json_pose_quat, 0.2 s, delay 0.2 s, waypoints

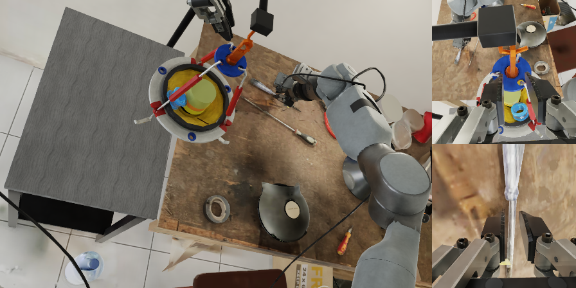R 747 -359 15, 37 -5 -93, 91 -19 37, 17. L 498 36 473, 0 -71 -70, -100 1 -1, 22. Camera 82 235 926, 40 -37 -84, 11 -89 44
{"right": {"position": [0.747, -0.359, 0.015], "rotation": [0.137, 0.762, 0.619, 0.131], "gripper": 0.017}, "left": {"position": [0.498, 0.036, 0.473], "rotation": [0.270, 0.646, -0.659, 0.274], "gripper": 0.022}}

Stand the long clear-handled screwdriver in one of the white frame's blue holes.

{"right": {"position": [0.748, -0.359, 0.014], "rotation": [0.136, 0.762, 0.619, 0.133], "gripper": 0.000}, "left": {"rotation": [0.267, 0.648, -0.660, 0.272]}}
